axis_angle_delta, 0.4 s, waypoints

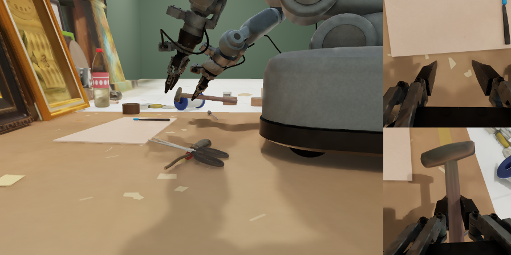R 371 -295 87, 60 -29 -75, 6 -91 40, 17. L 345 45 148, 42 -7 -90, 9 -99 12, 54. Camera -32 979 215, 30 -93 -19, -95 -31 0

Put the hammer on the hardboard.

right position: 2.8 5.9 0.0; rotation: 0.98 0.19 0.06 6.6; gripper: 0.0
left position: -4.2 4.9 -0.9; rotation: -0.94 0.31 0.10 3.1; gripper: 5.5
